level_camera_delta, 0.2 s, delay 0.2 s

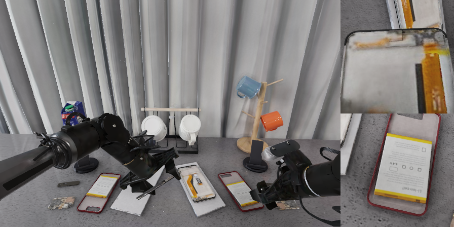R 247 357 379, -23 73 64, 91 -8 41, 89. L -19 357 400, 54 81 23, 82 -56 6, 73. Camera 476, 0 39 92, 100 0 0

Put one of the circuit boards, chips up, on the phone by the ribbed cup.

R546518522495525502499 L473501548529501517487
